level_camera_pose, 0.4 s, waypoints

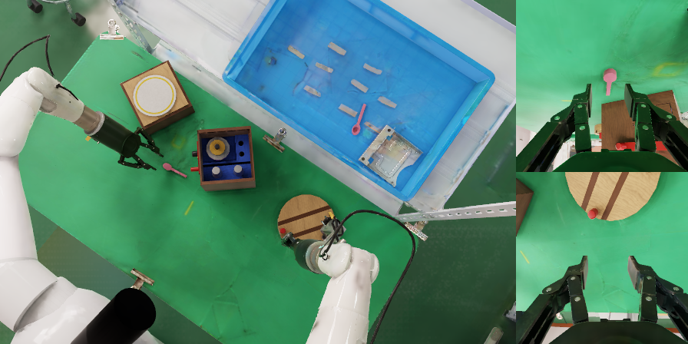R 90 1351 13, -20 98 8, 67 19 -72, 49. L -307 1492 278, 54 79 -28, 46 0 89, 40. Camera 1539, 0 99 16, 100 0 0
R523838253480598508567519428049 L423873319554579472546500589040

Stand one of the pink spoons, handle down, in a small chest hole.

R523838253480598508567519428050 L424873319554579472546500589040
